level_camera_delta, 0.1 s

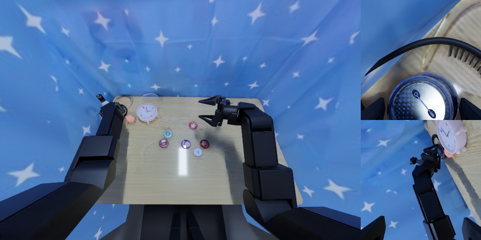R 92 397 282, -90 28 34, 9 87 -49, 67. L -403 591 387, -41 82 40, 71 2 70, 66. Base. Camera 613, 1 87 50, 100 -1 0

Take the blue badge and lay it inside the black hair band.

R500500500500500500501 L504497505501500499506 B500500500
